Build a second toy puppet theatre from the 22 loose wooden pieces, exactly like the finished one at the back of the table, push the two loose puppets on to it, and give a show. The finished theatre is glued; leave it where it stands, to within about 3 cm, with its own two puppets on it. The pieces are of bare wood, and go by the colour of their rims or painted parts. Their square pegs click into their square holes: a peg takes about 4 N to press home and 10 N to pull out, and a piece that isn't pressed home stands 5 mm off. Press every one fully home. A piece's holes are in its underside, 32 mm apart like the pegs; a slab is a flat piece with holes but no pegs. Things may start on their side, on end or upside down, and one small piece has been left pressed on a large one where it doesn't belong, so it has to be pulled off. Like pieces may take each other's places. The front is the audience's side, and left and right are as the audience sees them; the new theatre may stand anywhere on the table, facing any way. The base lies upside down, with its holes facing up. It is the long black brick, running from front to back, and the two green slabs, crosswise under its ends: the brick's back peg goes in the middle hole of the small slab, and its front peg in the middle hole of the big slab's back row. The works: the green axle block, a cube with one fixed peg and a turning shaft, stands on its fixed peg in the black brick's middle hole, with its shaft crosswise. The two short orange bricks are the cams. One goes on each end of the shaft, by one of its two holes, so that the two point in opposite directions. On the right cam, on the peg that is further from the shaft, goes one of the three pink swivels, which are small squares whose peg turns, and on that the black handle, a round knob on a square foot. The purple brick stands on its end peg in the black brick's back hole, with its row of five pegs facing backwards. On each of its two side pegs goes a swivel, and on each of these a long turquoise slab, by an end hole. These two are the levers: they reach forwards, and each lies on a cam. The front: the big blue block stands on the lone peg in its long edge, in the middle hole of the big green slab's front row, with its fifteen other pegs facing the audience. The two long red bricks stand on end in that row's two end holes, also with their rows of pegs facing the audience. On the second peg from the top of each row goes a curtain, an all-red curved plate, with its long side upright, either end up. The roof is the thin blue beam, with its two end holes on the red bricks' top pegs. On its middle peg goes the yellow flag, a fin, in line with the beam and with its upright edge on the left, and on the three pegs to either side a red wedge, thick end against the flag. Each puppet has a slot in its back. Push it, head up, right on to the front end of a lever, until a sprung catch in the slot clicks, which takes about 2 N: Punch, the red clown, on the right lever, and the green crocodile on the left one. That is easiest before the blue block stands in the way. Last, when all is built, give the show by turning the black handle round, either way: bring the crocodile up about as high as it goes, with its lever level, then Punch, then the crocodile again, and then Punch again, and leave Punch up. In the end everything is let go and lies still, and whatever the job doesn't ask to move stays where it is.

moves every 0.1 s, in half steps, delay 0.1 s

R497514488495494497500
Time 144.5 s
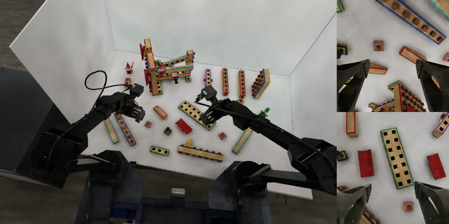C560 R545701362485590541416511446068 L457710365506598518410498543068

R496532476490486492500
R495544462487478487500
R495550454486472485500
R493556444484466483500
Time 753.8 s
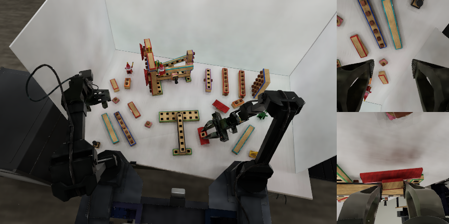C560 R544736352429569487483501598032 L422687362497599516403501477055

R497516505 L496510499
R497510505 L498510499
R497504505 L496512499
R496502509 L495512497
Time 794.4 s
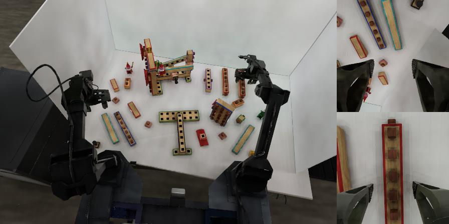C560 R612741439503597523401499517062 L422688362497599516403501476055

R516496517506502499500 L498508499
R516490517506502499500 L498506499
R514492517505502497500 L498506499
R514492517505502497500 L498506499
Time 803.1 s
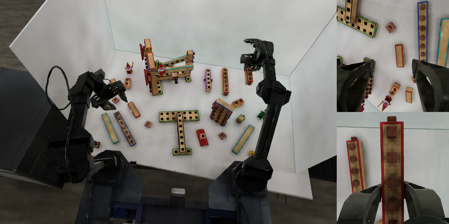C560 R613715441501598520401498515031 L447688367536593512415538463055

R493418504509500502490 L527492510498498490500
R484418504509500504490 L527490510499498488500
R482418502509498504490 L527490510499498488500
R478420501507498504490 L525490511497496488500
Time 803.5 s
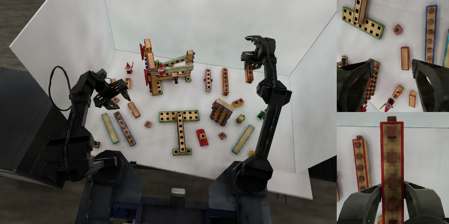C560 R611711440499598518401496515031 L451688368541591512418542461055

R476422502507498504490 L527490510497496488500
R476420502509498504490 L527490508497498488500
R478420501509498504490 L527490510497498488500
R475428500507498504490 L527490508497498488500
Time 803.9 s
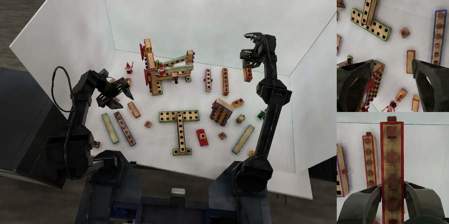C560 R607707439494598516401492514031 L455687369546588511422546458055

R472434496506498507490 L527488510497498488500
R468440495506496507490 L527488510497498488500
R470442495506498509490 L525488509497496488500
R471448492504498507490 L523486511500498490500
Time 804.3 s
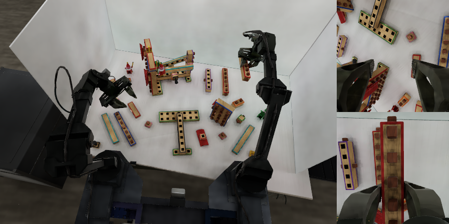C560 R602704437489598514402487512031 L459686370551585511426550456055

R471452488502498508490 L527488508497498488500
R468454487502496510490 L529486510497498488500
R469452489502496510490 L527488508497498488500
R471454488502498508490 L527488510497498488500
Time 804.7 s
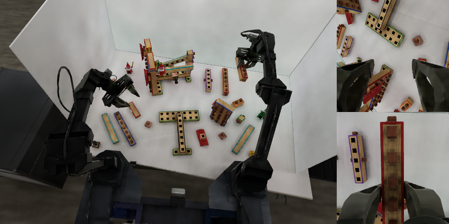C560 R597703435482598511402481511031 L462685370556582510430554453055

R469456489502496508490 L527486508497498488500
R466456487502496510490 L527486508497498488500
R466458487502496510490 L527484510497496488500
R468460487502498510490 L529486508497498488500
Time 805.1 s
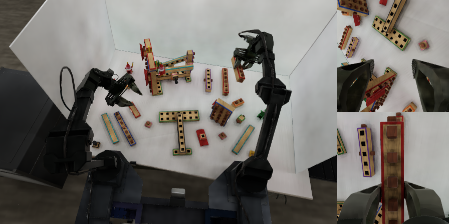C560 R591703432476597507404475510031 L466683371561579510434557451055

R469460489504496509490 L527484508497498486500
R466462487502496510490 L527484508497498486500
R471460490504496507490 L522488507497498488500
R471462490504496507490 L523484509498498490500
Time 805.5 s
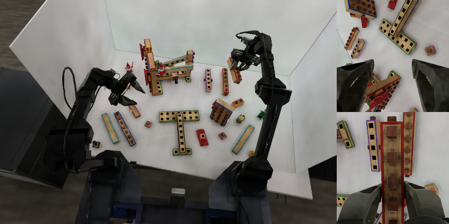C560 R586703430470595503405470509031 L469682372565575510439560448055

R471460488502496510490 L524486507495498489500
R468460487502496510490 L527484508495498489500
R468460487502496510490 L527484508497498488500
R466462485502496510490 L527484508497498488500
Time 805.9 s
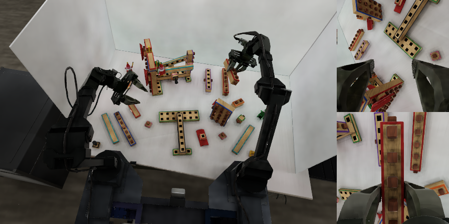C560 R581703427464593500407464509031 L472680372569572509444562445055

R464462486502496510490 L527484508497498486500
R466462485502496510490 L527482508495498487500
R471460490504496509490 L522484507497498488500
R473460488502496510490 L522482507498498490500
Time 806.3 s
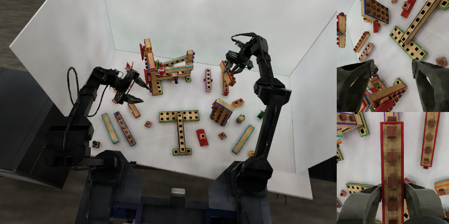C560 R576703425459591496409459509031 L476678373573567509449564443055

R472462486502496510490 L522482507497498488500
R470462484502496510490 L524484507495498489500
R466462485501496512490 L525482509495498487500
R466462485503496512490 L525482509495498487500
